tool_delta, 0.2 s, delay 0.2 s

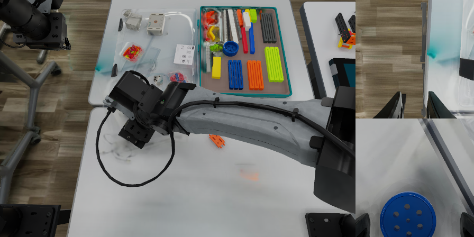R -117 530 204, -44 87 22, 46 0 89, 84. L -300 410 367, -1 95 31, 100 1 0, 25. Camera 553, -1 93 37, 100 1 0

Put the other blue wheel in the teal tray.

R498495503500499499499 L500500500500500500501
